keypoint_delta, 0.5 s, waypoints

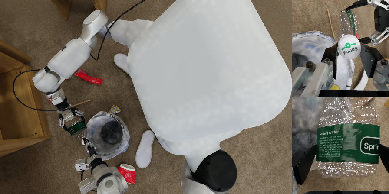R -374 853 -13, 23 66 -72, -80 -29 -52, 84. L -299 785 -79, -56 62 54, 1 -65 76, 33. Camera 1180, 0 98 18, 100 0 0

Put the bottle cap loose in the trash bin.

R502498497488493490515503507 L504496496496520474501479526
